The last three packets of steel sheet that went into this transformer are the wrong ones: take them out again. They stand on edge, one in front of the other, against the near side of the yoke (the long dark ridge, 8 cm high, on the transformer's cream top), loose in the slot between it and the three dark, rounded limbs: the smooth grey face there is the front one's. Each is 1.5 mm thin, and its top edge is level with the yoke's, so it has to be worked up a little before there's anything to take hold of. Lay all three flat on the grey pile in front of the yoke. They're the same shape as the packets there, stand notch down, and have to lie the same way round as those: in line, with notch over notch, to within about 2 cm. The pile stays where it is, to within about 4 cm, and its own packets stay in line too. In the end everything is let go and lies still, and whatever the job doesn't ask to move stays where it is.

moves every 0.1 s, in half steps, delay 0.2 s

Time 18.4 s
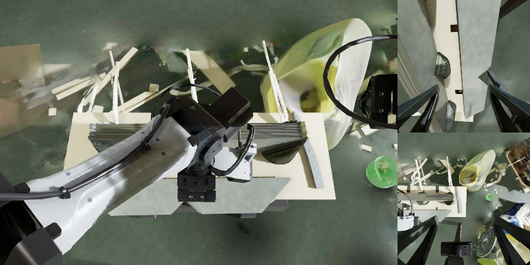C566 R571600313500588548600498504098 L500656304503599510499510401088

L490490527559492509500
L490490527559490509500
L487482552545490508500
L483476576530490508500
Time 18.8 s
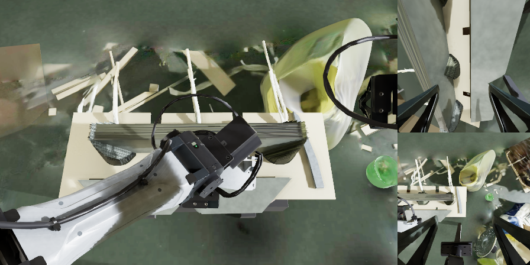C566 R571600313500588548600498504098 L501658306502594535499535406088

L486476567522492505500
L491478575518496503500
L498484574516498504500
L498484571515498502500
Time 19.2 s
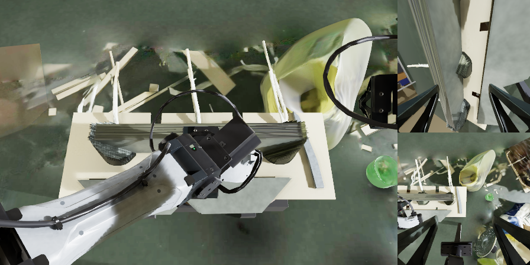C566 R571600313500588548600498504098 L500657313500589545500545411088

L499490561514498503495
L500494554511500503495
L501494548511498503500
L502500538508498502490
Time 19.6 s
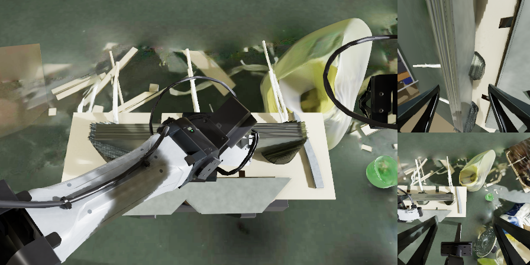C566 R571600313500588548600498504098 L500656321499588547500547412085

L504502530510498501490
L503506528509498499495
L501504525509498499500
L497510523507498500489
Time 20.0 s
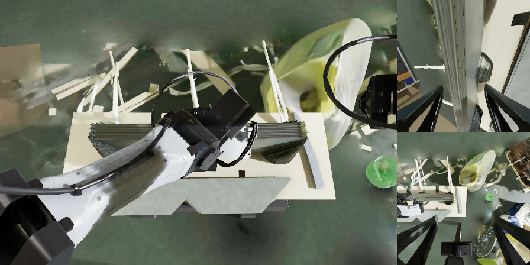C566 R571600313500588548600498504098 L500658325499588548499548412074

L497514518507498503489
L497518514505498504495
L495516510505496504500
L495510510504496502500
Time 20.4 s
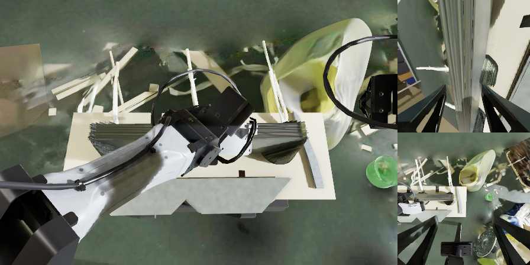C566 R571600313500588548600498504098 L500658327500587549500549413063

L493506509504496502500
L493506509504496502500
L495506510505496501500
L493506509505496501500
L492506507
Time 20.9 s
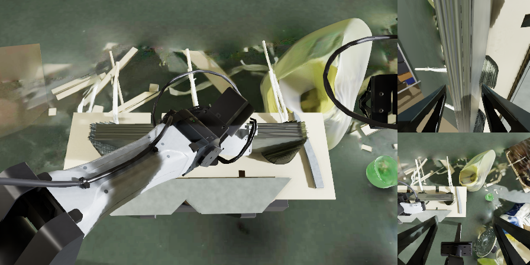C566 R571600313500588548600498504098 L501659327500587549499549413063

L489508502
L492506502
L494502501
L495500503
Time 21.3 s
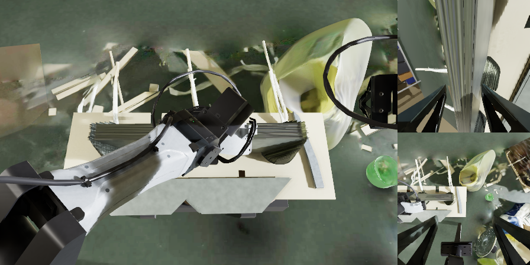C566 R571600313500588548600498504098 L500660328500587550500550413063

hold
hold
hold
hold
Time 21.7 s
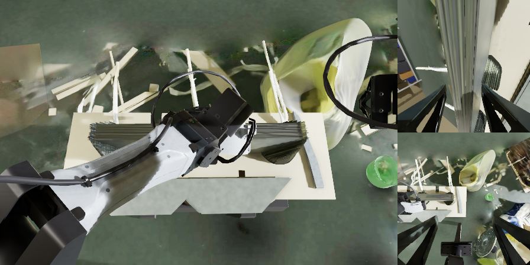C566 R571600313500588548600498504098 L500660328499586551500551414063

L499504494500500500487
L500508488498500501487
L501504490500500500460
L503502493500500500460
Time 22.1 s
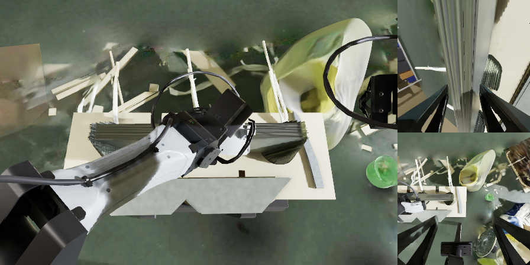C566 R571600313500588548600498504098 L500661328498586551500551414053

L500502493500502500460
L503502493500502500460
L500502493500502500460
L500498493487502501490
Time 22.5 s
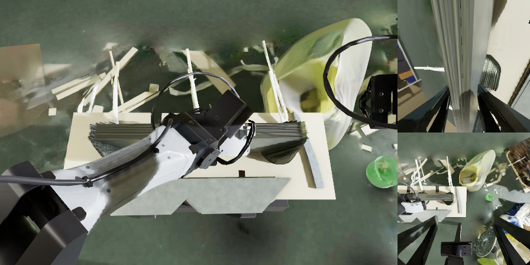C566 R571600313500588548600498504098 L500661328498586551501551414049

L501496495472502500490
L505490497461502498490
L505490497457504498460
L506490499456504496460
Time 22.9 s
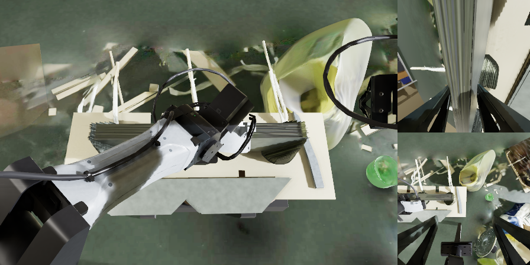C566 R571600313500588548600498504098 L500660328498590544502544410046

L506492499456504496460
L506492499456504494460
L507492500456504494460
L507492500455504492460
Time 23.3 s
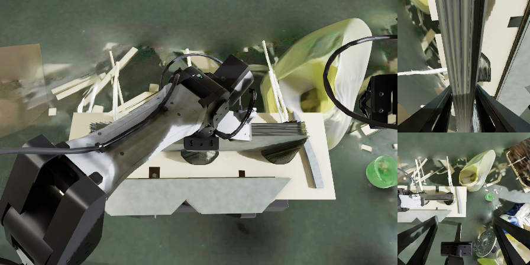C566 R571600313500588548600498504098 L499659327496598521502521402041

L507492500455502492461
L508492502455502492490
L507492503454502490490
L507494503469502488490
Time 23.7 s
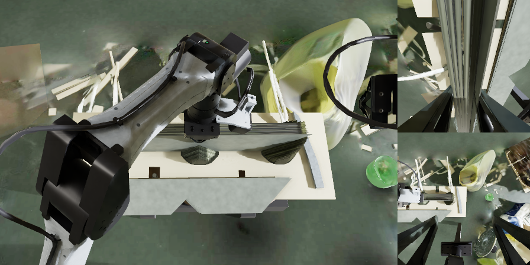C566 R571600313500588548600498504098 L499658327495600497502497400038

L509498504485502486490
L507498503493500488490
L507498503494500490490
L507498503494500490516
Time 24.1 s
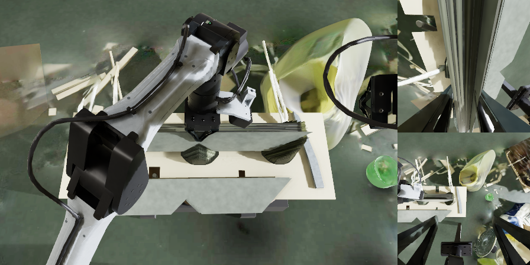C566 R571600313500588548600498504098 L499657327494598483502483401039

L507498503494500490516
L507498503495500491514
L511492496499504494500
L513492495502504496500
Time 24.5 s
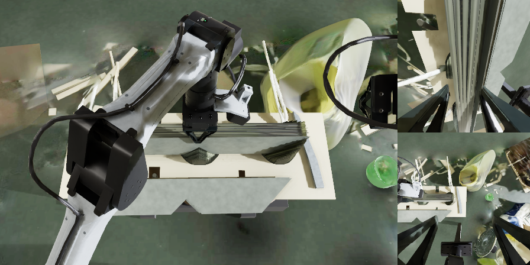C566 R571600313500588548600498504098 L499658328497598480503480402054

L511492496
L507470496514502501500
L502448496526502501500
L500444493533502501500
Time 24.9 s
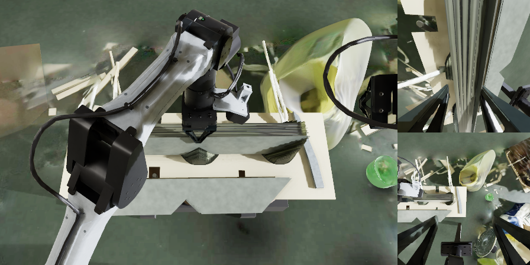C566 R571600313500588548600498504098 L499659328499598479503479402054

L498440492539500502500
L493456485528498504500
L488476479516496507500
L488488484508496509500
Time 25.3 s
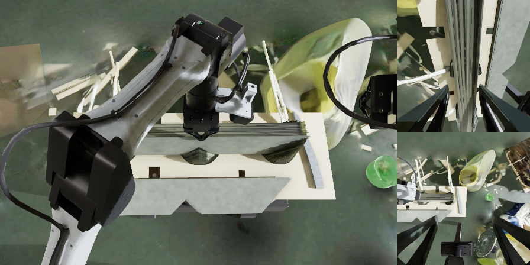C566 R571600313500588548600498504098 L501653328502600493500493400054

L491492485507496508472
L493492485508496505472
L493492481508496505488
L496488481508498502500
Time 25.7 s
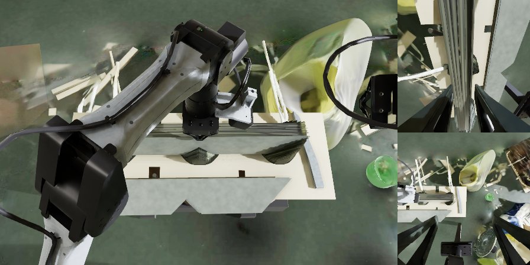C566 R571600313500588548600498504098 L500654326500600495500495400033

L496484486510498501500
L497480490508498502500
L496480493508498502500
L497480495508498502500
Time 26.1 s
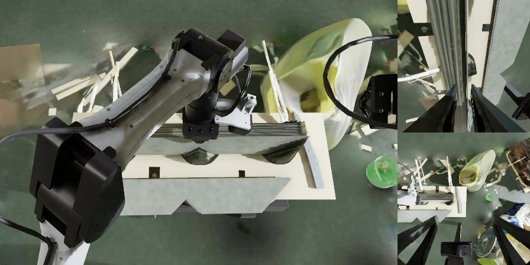C566 R571600313500588548600498504098 L500655324500600495500495400026

L496480493508498502500
L494480494508498502500
L498482497508498502500
L498490501
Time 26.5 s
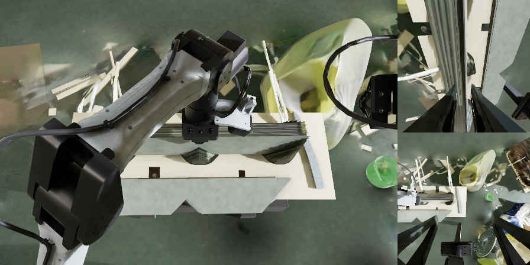C566 R571600313500588548600498504098 L500654323499600496501496400026

hold
L497504499
hold
hold
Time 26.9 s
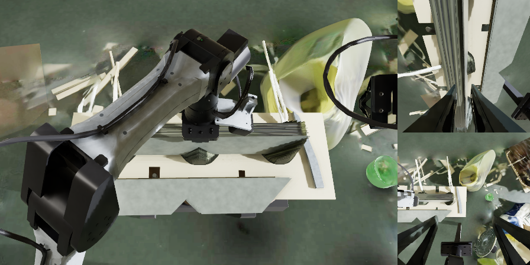C566 R571600313500588548600498504098 L499652323499600499501499400026

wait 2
L500518500
L501534497
L497532495497500502492
L497518495497500502492
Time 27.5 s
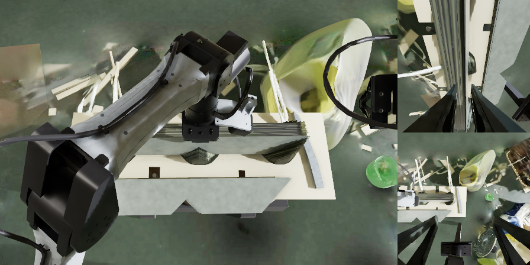C566 R571600313500588548600498504098 L499654324499600500502500400026

L499512494496500500490
L499512494496500500493
L499512494496500500485
L499512494496500500487
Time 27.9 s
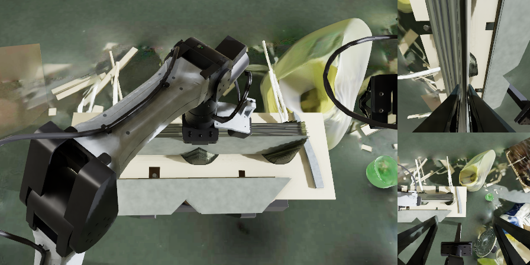C566 R571600313500588548600498504098 L499656324499600501502501400014

L500512500
L498512501
L498512501
L497492499
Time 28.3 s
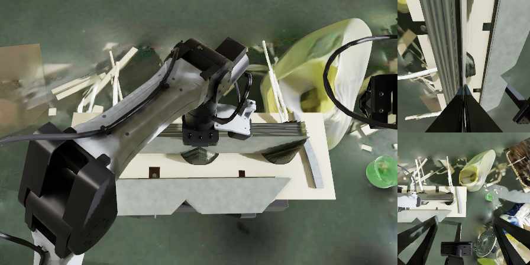C566 R571600313500588548600498504098 L499656323499600499502499400002

L498474497
L498458492489500502499
L502442492483500499500
L501452478476500496500
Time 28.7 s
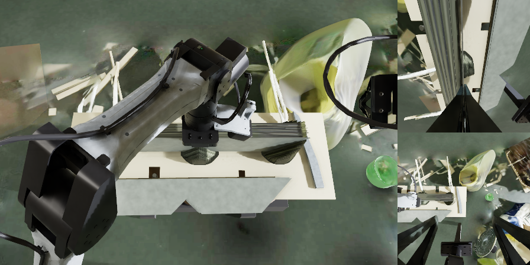C566 R571600313500588548600498504098 L499655321498600497502497400001

L499472459467498492500
L489494434457498491500
L486504434456498489500
L488506449466498490500
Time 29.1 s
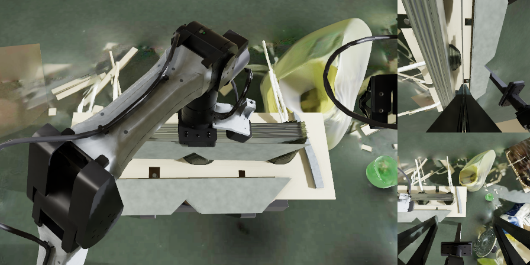C566 R571600313500588548600498504098 L497649315495599484502484401001

L488506449469498491500
L492506451470498490500
L490504452470496490500
L497492467479496489500
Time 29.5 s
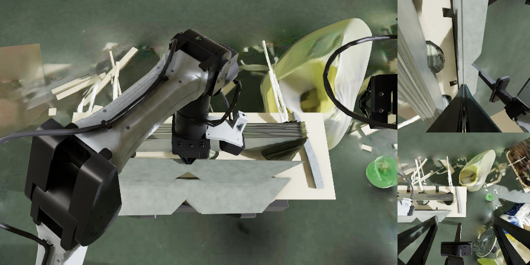C566 R571600313500588548600498504098 L494653307495594467503467406001

L499490475481496488500
L500492477481496488500
L498496478482496490500
L499496479480498491500
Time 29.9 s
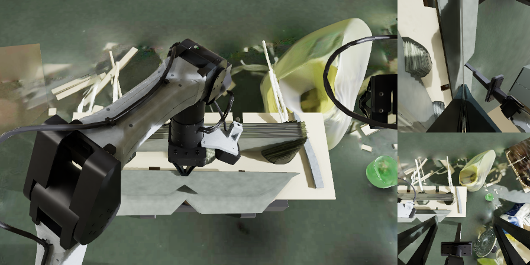C566 R571600313500588548600498504098 L492656302496591458503458409001

L501498483483498491500
L503504486483496491500
L502510487483496494500
L503510489484496493500
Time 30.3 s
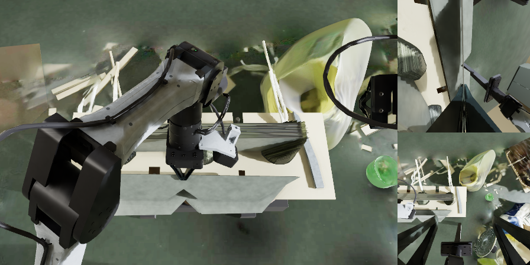C566 R571600313500588548600498504098 L492656300497589454502455411001

L504508491487496494500
L505502492487496494500
L506500494490496495500
L506500494490496495500
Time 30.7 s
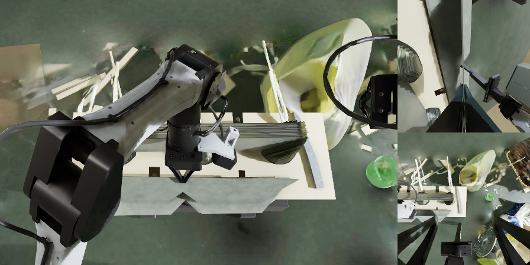C566 R571600313500588548600498504098 L491658300497588452502452412001

L504500495490496495500
L504498495491496496500
L502496496493498497500
L504494500
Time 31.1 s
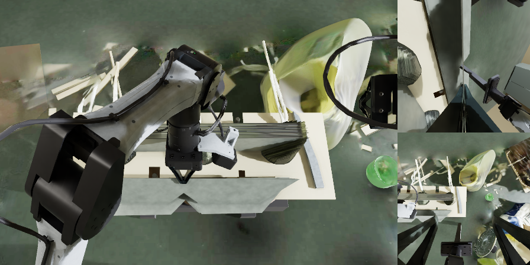C566 R571600313500588548600498504098 L492658299498586450502450414001

L505494504
L503496505
L502498503
hold
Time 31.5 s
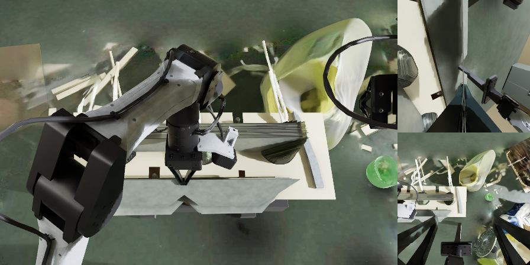C566 R571600313500588548600498504098 L492658299500585448502448415001

hold
L498502501
L498506501
L498506501500500500514
L499506498500500500511
L499508498500500500524
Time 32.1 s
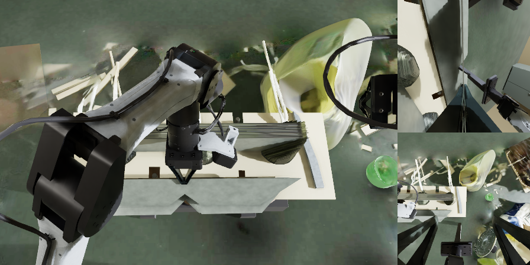C566 R571600313500588548600498504098 L492658299500585448502448415003

L499510498501500502517
L498514497501500502527
L497516495501500502520
L498518492499500503529
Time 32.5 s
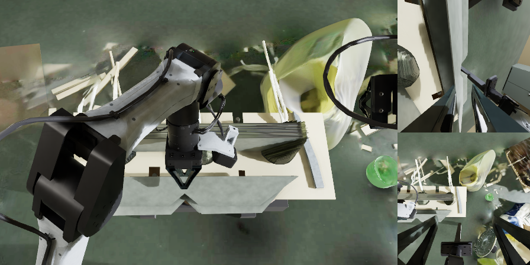C566 R571600313500588548600498504098 L492658299501585448502448415034

L496520489499500503520
L497522490499500503528
L496522489499502503520
L495504499502502503509
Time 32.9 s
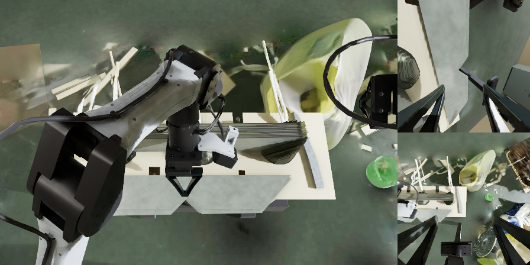C566 R571600313500588548600498504098 L493659299502585448502448415079

L495488508
L502482511516502504500
L508486516534502503500
L507488512547502504500
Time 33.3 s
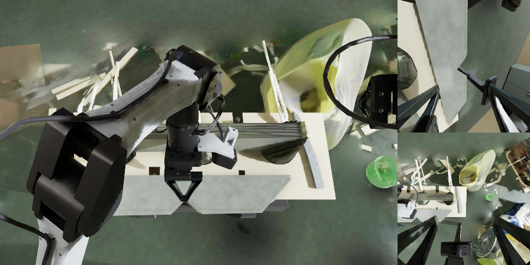C566 R571600313500588548600498504098 L493658299502585447502447415087

L502478503554502508500
L505476501555502509500
L500484504554500512500
L495494508555498514500
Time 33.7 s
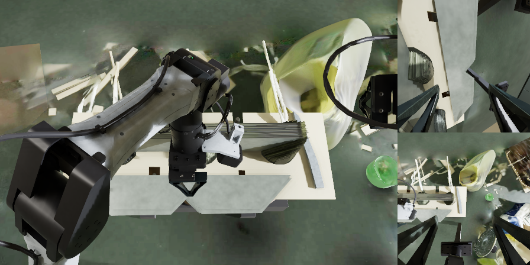C566 R571600313500588548600498504098 L496656302504594467500467406087

L493498509555496514500
L492496510555494514500
L491494512557494513500
L489494516558492512500
